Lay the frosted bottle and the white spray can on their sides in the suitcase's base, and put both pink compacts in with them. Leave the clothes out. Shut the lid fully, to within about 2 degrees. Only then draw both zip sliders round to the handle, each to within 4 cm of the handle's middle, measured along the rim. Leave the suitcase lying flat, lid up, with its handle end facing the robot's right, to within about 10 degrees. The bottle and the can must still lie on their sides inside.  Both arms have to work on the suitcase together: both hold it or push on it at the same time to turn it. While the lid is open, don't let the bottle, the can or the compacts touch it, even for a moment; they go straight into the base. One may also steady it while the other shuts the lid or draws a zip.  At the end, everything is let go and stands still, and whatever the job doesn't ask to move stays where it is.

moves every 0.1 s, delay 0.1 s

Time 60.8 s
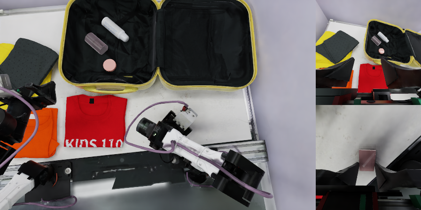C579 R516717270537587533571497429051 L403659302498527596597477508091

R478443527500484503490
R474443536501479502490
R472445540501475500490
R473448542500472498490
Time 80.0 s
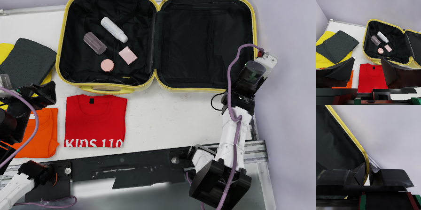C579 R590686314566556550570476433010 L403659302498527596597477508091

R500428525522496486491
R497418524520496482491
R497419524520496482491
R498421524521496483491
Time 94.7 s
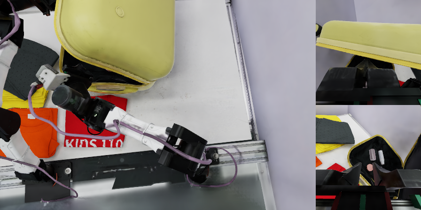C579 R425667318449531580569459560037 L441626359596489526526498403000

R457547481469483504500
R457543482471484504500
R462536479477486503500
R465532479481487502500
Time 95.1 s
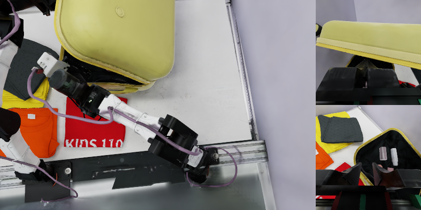C579 R419675321442545568567478571037 L441626359596489526526498403000

R467527479484488502500
R467523482486488502500
R470522484487489502500
R472523483488490501500
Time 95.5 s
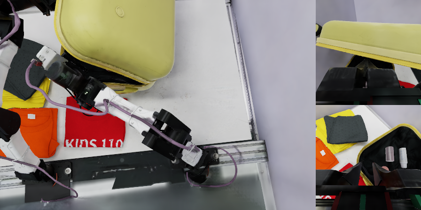C579 R415678323439551561565489575037 L441626359596489526526498403000

R474521480490490501500
R474521479491490501500
R474521479491490501500
R473520482491490501500
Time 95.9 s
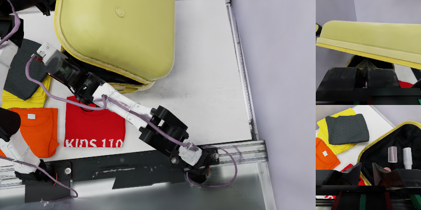C579 R413680324438553557565494576037 L441626359596489526526498403000

R475519482492490500500
R477518480493490500500
R479518478494491500500
R479516477495491500500
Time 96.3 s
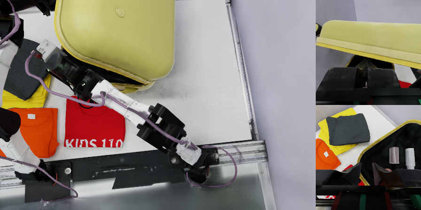C579 R412681325437554555564496577037 L441626359596489526526498403000

R479516477495491500500
R479516477495491500500
R481515479496492500500
R486510483497494500500
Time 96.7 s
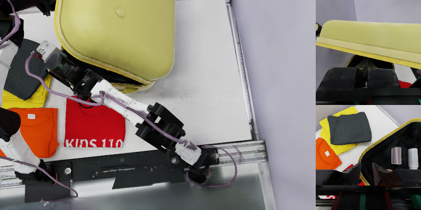C579 R411683324436556552562498578037 L441626359596489526526498403000

R489503486499496500500
R494497493
R499496500
R502498504
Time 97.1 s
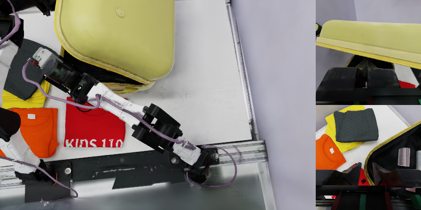C579 R407685319433557548558500581037 L441626359596489526526498403000

R503500504
R503500503
R502500502
hold
R500503501500500501500
R498506501501499501500
R498514500
R498520499
R498525498
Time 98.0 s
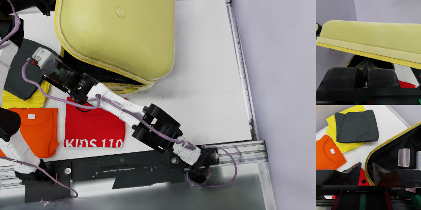C579 R407685319432556548558500582037 L441626359596489526526498403000

R498521498500498500500
R497517499
R498514500
R499515499
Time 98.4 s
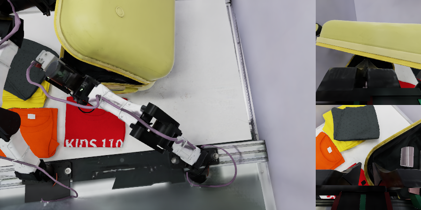C579 R407690319433557548558500582037 L441626359596489526526498403000

R499517498
R499515498
R499515498
R499515499
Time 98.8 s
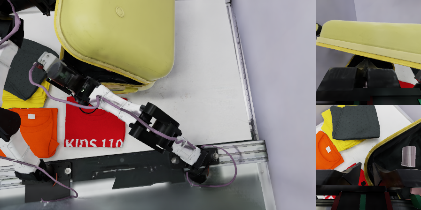C579 R407692319433557548558500582037 L441626359596489526526498403000

R499513499
R499512499
R500510499500499499463
R500509499500499499463
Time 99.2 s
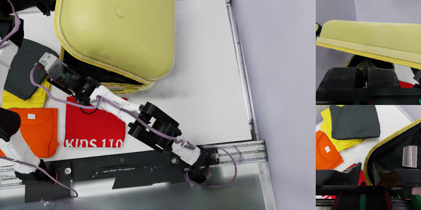C579 R407693319433556548558500582030 L441626359596489526526498403000

R500509499500499499477
R500509499499500500490
R500509499499500500490
R500509499499500500490
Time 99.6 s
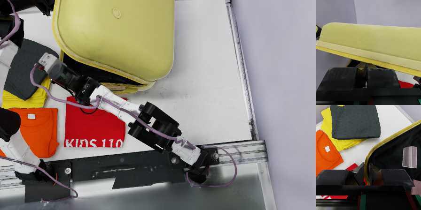C579 R407693319432556547557500582011 L441626359596489526526498403000

R500509499
R500509499
R501508499
R501508499
R501509500
R501509499
R500509499
R500509499
R501509499
R501509500
R501509500
R501508499
R500508499
R502508497499499499490 L495501498501498500500
R503508495500498500490 L490502497501495500500
R507508490500497500490 L490503494501494500500
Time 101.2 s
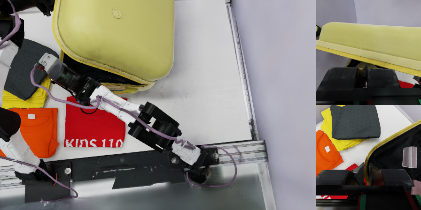C579 R407693319432556547557500582011 L441627359596490526526496404000

R511508487499495499490 L493496491503493501500
R512509486498496498490 L494487491506494501500
R514510484496495496490 L494485492507495501500
R514510483496495495490 L496489493505496500500
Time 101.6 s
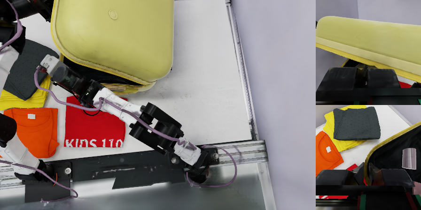C579 R407693318429551548556499583011 L440631358595491531531494405000

R516511482495495494490 L497489492505496500500
R517511480495494494490 L498487491505496500500
R518511479494494493490 L499483490507496500500
R519511479494494493490 L501481489507497501500
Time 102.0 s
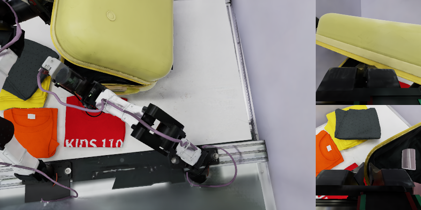C579 R408693317428550548554498584011 L437634358593492536535492407000

R516511481494495493490 L501481489507498500500
R515511482494496493490 L502480490507499500500
R513511484494496493490 L503481490507500500500
R513512485494497493526 L503480491508500500500
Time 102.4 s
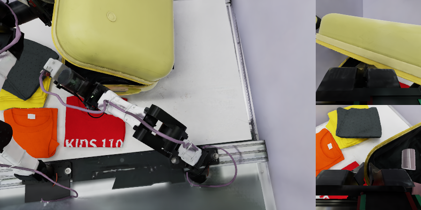C579 R409693316427550547553498585011 L437634357592493538538491408000

R513511485494497493526 L503480490508501500500
R513511485494497493523 L503480491507501500500
R508499491497498497500 L504480491507501500500
R507499493497499497500 L504483492507501500500
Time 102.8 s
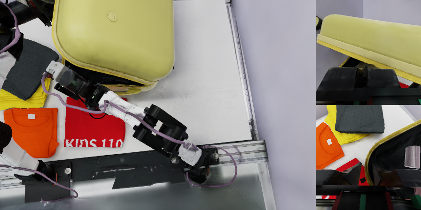C579 R411696314428554543551499586036 L437633357592492539539493408000

R506498494498499498500 L504488494505501500500
R503498497 L503494497503501500500
R501497499
R499497501 L500504502
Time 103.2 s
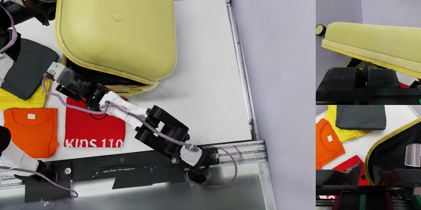C579 R413696312429557541550500586036 L438628355592490538538499407000

R499497501 L500504502
R499497501 L500504502
R499498501 L500504502
R499497501 L500504502
R499497501 L500504502
R499497501 L500504502
R499498501 L500504502
R499498501 L500504502
R499498501 L500504502
R498498501 L500504502
R498498501 L500504502
R501495500500500499500 L500504502
R503492499499501498500 L500504502
R504479496 L500503502
R504466493 L500503502
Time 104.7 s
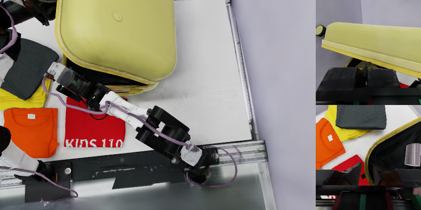C579 R414696311430558541550500587036 L438628355592490538538499407000

R504458483500502501500 L500503502
R503453475502502504500 L500502501
R501459476503502505500
R508470472502502506500 L496503500501500501500
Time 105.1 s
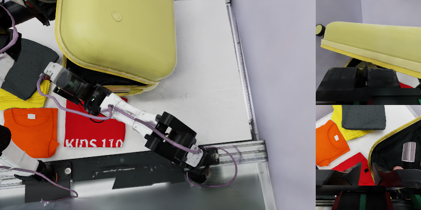C579 R416686306429558540550502587036 L438629355592490538538498407000

R517483474501504506500 L492507500502499501500
R522492478500505505500 L490509500
R524487485501506509500 L483519500502497502500
R525479490501506514500 L477526500501495503500
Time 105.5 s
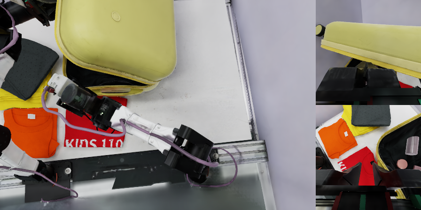C579 R423682294428558537549505587036 L437630355592490538538499407000

R530479493501507515500 L473529499502494504500
R531480496500507516500 L473525496503494504500
R530481498500507517500 L475519494506494504500
R533486502499507516500 L477515491507494504500
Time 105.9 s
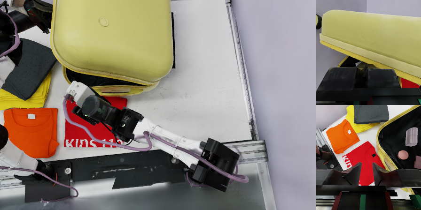C579 R436679287424552539551512585036 L429645358590496544544494410000

R522489506499506513500 L484502490509495503500
R522489506499505513482 L485501490509495503500
R523490505499505514482 L485501491509495503500
R533495503497506514487 L483507490509494503500
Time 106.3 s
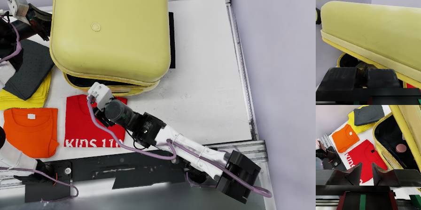C579 R447678285420545541553520582025 L423655358587500549549493413000

R524492505499505512500 L487500490509496503500
R522490508498505514482 L488500490509496503500
R524493509497505514482 L489499491510497503500
R533500510496507515490 L488504490510497503500
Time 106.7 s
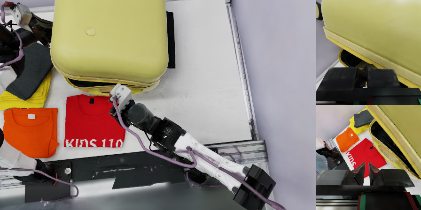C579 R458678284418538543555530578005 L418665358584503555555493417000

R537498512495508516500 L489508490509498503500
R535495513495508518500 L492508490509499503500
R530495515496507516500 L496505491509500503500
R530496517495507516500 L497508492509501503500
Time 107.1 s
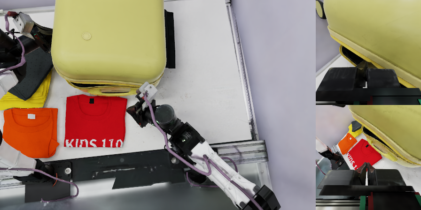C579 R472680287418530549557543570000 L413673356581505559559493420000

R530497519495506516500 L498512492508502503500
R527496519495506514500 L499513493507503502500
R528495520495506514500 L498517493506503502500
R528493520496506514500 L499517493506503501500
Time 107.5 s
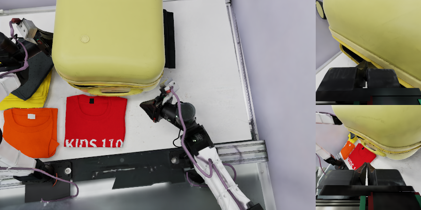C579 R484682292420523556558556559000 L411679356579506561561495421000

R528493522497507513500 L499512493507503501500
R529495524496508512500 L501508493507503501500
R528494526496508511500 L502504493507503501500
R532496530496510510500 L503502493508504501500
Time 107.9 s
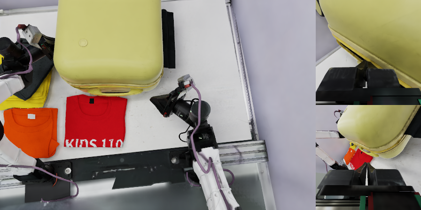C579 R494681298424517563556566550000 L410687355579508561562493422000

R533498534494511510500 L504502493508504501500
R531496536495511511500 L504506492506504501500
R530494539495511511500 L503510490504504501500
R527489544497510511500 L500512488502505500500
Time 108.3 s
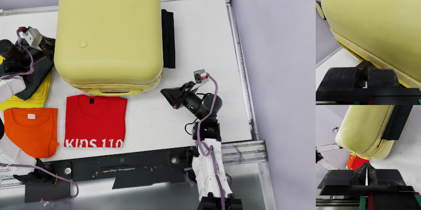C579 R504684307431518570554577534000 L409688356579506562562498421000

R525482550498510511500 L498514486501505500500
R524475555501510511500 L495515484499505500500
R519476544504508508500 L496515484498504500500
R516481545503508509500 L494516483496504499500
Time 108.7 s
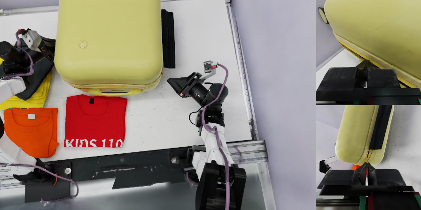C579 R511685318436518574547586520000 L408688355579503561561502421000

R514484548502509510500 L493516481495505499500
R516485558500510511500 L490516479494505499500
R514485550502510508500 L493517479494505499500
R511486550502510509500 L491517477492504499500
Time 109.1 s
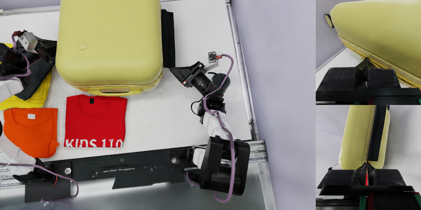C579 R513684329438515577538592512000 L405688354580503561560503420000

R509490552502510510500 L486515477492503499500
R507495559500510512500 L481512476492503499500
R506495548501508509500 L484508479494502499500
R504494547502508509500 L482500480493500500500
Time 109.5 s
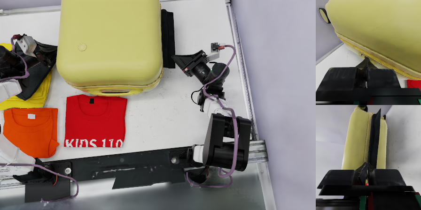C579 R515684341441513580529596505000 L402692351581505558558498419000

R503493549502509510500 L484494480492498500500
R502497558501509512500 L482489479490497500500
R502499546501508509500 L484490481492497500500
R502501545501508510500 L486486483491496501500
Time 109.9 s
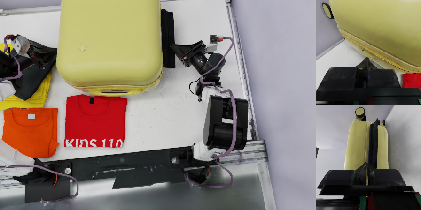C579 R514685353444510582519598500000 L398690348580509560560494421000

R500501547502509510500 L488481485489494502500
R497504556502509512500 L488472486487492504500
R498504544502508509500 L488472491491493504500
R498504538502507508514 L488466494493492505500
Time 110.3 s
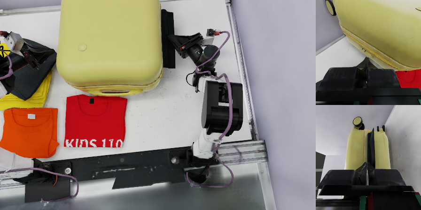C579 R512688364446508584508600496000 L396684346577515562564489424000

R498502535503507506509 L488468494492491505500
R495503540504506506508 L488464495490489505500
R495505533503505504500 L491468494493491505500
R495505526503505502500 L498466496494490506500
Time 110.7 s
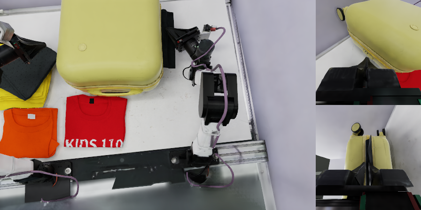C579 R510689372448506585501600494009 L393674347571522567570489430000

R497502522504504501500 L506469498493490506500
R496501523504504500500 L511467501492489507500
R496502523504504500500 L519464503493489507500
R496504521503504500500 L521464503493487507500
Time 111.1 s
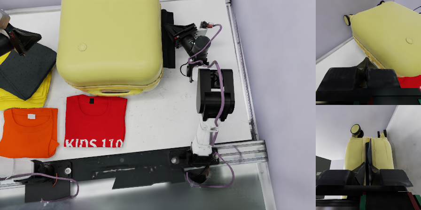C579 R507689376448504585499600495009 L396663350564529571576491436000

R496505520502504500500 L524467503493487506500
R498506517502504499500 L515479499493488504500
R499507515501504499500 L516487499493488503500
R500508514501504499500 L519495500491487504500
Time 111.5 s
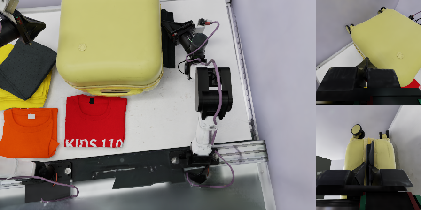C579 R506688378448503586499600496009 L406652353557534575581496441000

R500508515501503499500 L527492503492486504500
R500508514501503499500 L536494504493487504500
R500509513501503499500 L536506504491487504500
R500509511501503499500 L532517504488486505500
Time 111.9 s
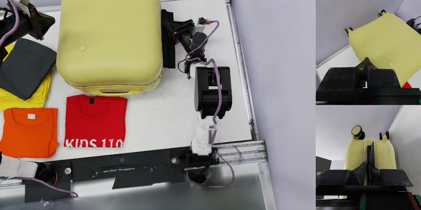C579 R506688379449503586499600496009 L418647353549538578585499447000

R500509510501503499500 L517517504490487504500
R500509510501503499500 L518514503491488504500
R500509510501503499500 L520510502492488504500
R500508509 L529505504493489503500
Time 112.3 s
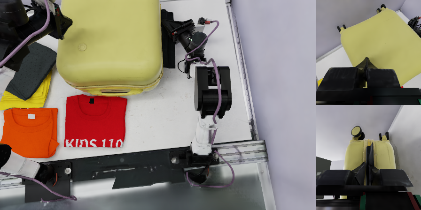C579 R506689380450503586499600496009 L429650354541547578588500453000

R500506505 L525507502494491502500
R500506502 L523511502495494502500
R499506500 L516511504496494501500
R499506499 L516506507498495500500
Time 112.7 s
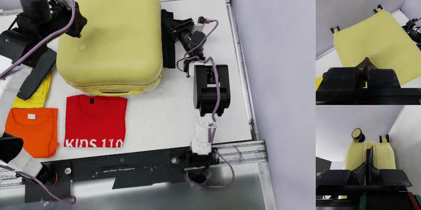C579 R506689382451501587498600498008 L441650355538550578590501456000

R499506499 L510505506499495499500
R499506499 L507510502499497499500
R499506499 L502514501
R499506499 L498514503
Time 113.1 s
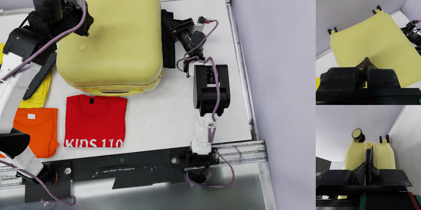C579 R506689382452501588499600499008 L446651356537550578590501457000

R499506499 L496515502
R499506499 L497511501
R499505499 L496510501
R499505499 L496506500501498498500
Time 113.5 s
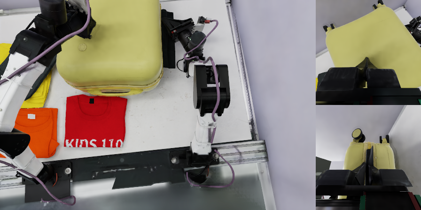C579 R506689382452501588499600499008 L446657357535553577591501458000

R500505499 L496498499502498498500
R500505499 L495498498502498498500
R499505499 L495500497
R500505499 L495500496
